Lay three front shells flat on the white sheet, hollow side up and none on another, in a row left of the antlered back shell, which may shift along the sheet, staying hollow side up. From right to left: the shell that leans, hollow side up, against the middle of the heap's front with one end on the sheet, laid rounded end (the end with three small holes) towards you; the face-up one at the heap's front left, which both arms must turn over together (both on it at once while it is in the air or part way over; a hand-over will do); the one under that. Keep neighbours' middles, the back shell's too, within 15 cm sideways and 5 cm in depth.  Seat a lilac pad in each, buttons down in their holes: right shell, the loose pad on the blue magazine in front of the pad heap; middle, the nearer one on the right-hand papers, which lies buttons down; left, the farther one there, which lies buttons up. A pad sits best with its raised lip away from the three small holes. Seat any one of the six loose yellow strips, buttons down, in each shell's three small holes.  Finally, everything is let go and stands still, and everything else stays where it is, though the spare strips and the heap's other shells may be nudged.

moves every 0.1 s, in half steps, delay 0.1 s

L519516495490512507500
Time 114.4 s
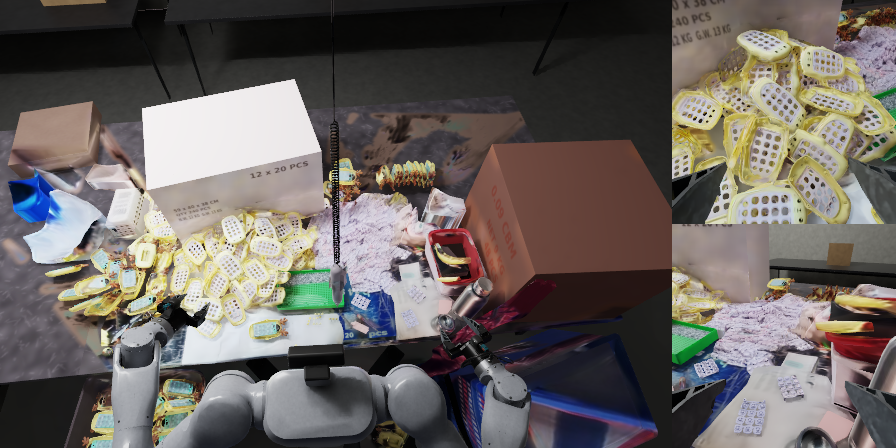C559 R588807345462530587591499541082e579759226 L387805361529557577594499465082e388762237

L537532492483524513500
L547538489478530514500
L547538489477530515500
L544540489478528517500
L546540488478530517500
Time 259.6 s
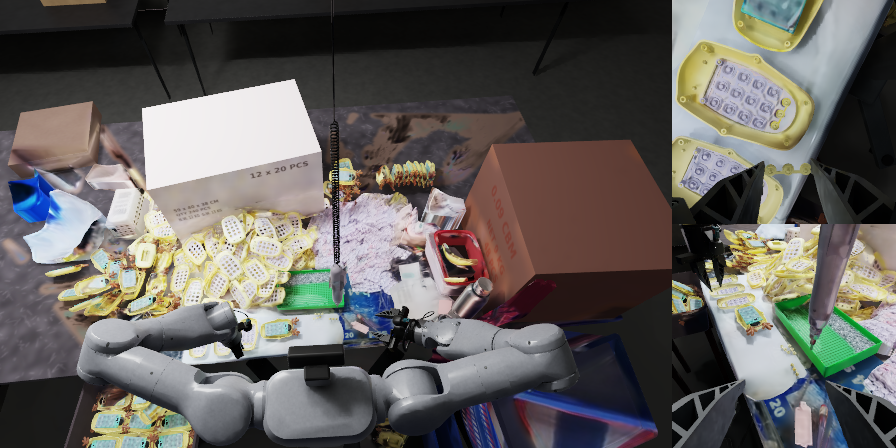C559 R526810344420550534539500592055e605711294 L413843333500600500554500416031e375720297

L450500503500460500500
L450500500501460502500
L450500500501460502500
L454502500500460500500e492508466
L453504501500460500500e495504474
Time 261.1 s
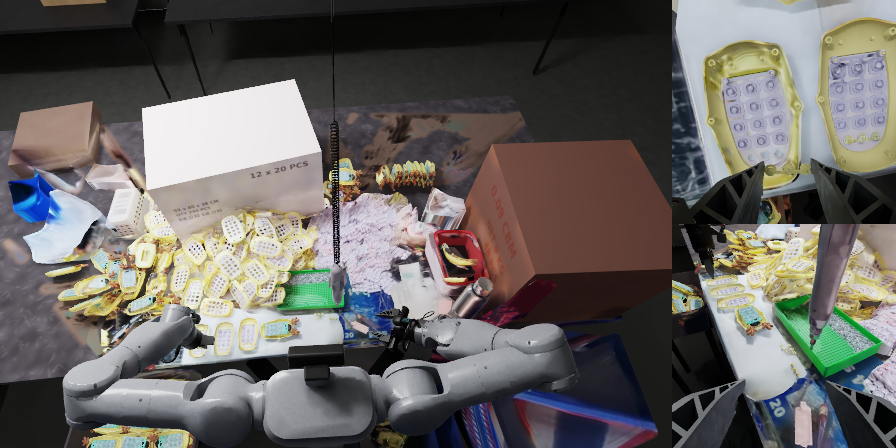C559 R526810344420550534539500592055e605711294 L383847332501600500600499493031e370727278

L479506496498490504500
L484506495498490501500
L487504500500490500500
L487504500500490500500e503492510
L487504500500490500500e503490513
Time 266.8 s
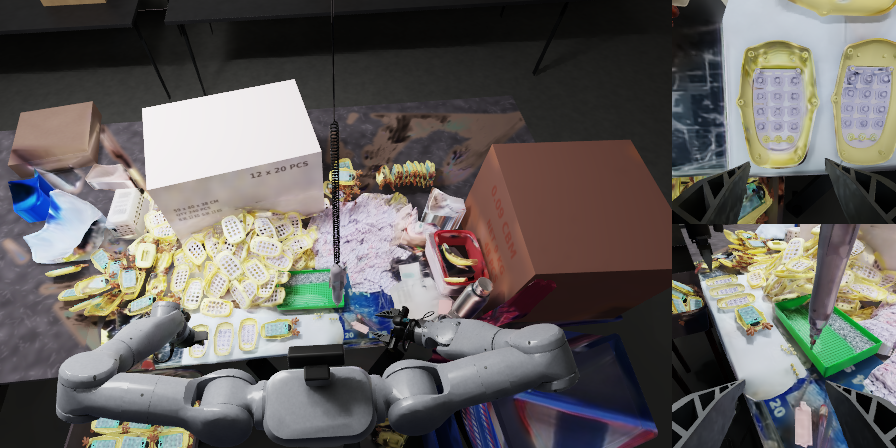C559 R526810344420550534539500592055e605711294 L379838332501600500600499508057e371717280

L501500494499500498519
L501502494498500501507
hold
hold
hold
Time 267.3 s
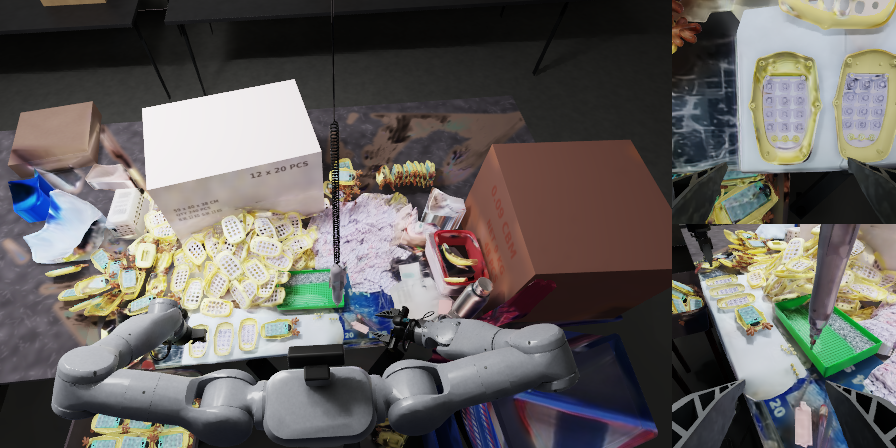C559 R526810344420550534539500592055e605711294 L378836332500600500600500508082e373712282

hold
hold
hold
hold
hold
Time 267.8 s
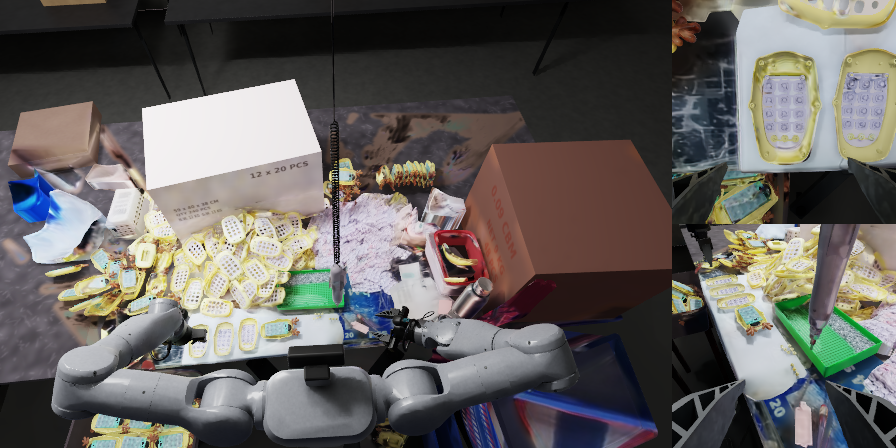C559 R526810344420550534539500592055e605711294 L378836332500600500600500508082e373712282

hold
hold
hold
hold
hold
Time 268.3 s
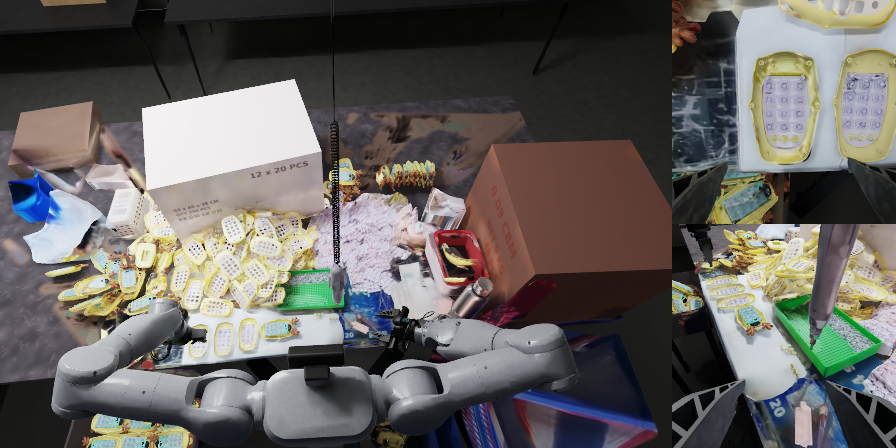C559 R526810344420550534539500592055e605711294 L378836332500600500600500508082e373712282

hold
hold
hold
hold
hold
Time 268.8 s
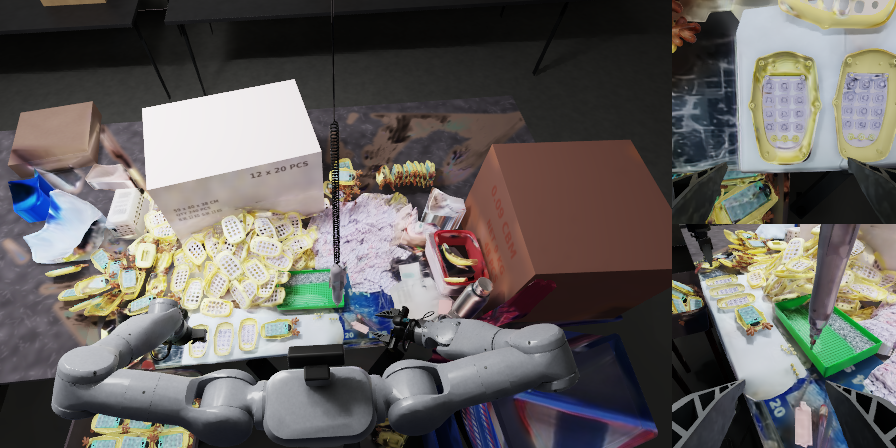C559 R526810344420550534539500592055e605711294 L378836332500600500600500508082e373712282

done
